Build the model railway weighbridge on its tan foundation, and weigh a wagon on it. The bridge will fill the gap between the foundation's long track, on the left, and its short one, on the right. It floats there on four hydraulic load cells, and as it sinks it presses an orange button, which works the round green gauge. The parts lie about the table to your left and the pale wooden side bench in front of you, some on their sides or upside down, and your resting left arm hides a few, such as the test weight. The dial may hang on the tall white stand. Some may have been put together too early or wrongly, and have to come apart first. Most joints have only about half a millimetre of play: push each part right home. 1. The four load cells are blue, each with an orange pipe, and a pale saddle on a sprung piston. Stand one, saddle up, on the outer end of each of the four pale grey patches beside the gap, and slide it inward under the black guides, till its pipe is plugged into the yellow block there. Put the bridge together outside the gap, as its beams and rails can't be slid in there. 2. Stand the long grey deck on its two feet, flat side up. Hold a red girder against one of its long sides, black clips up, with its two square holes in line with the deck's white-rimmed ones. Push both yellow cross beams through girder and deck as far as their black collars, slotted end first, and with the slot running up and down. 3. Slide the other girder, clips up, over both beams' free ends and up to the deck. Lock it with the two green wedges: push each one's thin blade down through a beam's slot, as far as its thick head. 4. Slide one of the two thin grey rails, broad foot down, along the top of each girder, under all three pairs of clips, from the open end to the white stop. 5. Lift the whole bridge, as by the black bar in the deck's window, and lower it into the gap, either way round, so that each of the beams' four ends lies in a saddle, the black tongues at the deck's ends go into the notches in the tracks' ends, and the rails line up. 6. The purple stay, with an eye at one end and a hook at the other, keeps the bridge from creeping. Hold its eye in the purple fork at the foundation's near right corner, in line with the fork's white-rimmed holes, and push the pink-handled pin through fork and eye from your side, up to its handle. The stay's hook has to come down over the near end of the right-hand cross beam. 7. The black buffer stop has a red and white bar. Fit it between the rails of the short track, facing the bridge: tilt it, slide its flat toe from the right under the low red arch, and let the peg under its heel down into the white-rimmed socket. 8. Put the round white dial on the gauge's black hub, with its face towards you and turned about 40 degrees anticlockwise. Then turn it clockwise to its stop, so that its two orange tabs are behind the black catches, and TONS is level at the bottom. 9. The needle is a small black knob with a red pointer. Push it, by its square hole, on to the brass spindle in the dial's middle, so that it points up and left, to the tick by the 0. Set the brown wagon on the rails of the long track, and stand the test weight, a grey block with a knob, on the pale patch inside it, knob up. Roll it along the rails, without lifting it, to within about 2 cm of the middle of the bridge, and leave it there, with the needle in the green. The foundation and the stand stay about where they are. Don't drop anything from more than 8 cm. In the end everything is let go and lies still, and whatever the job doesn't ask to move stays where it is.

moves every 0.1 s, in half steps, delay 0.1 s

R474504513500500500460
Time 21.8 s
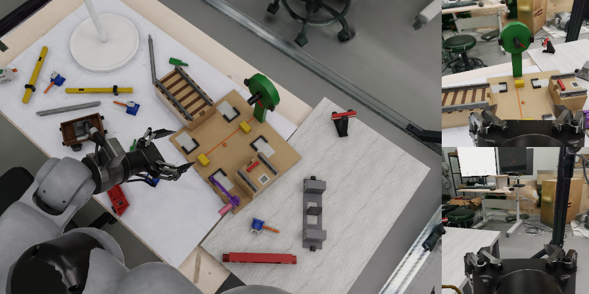C568 R618724256544525586589500455088e522689127 L477719340568558545554503416088e380673225

R445506524500500500460
R428506531500498502460
R457502520500500502473
R457502520502500500485
R444506526500500500494
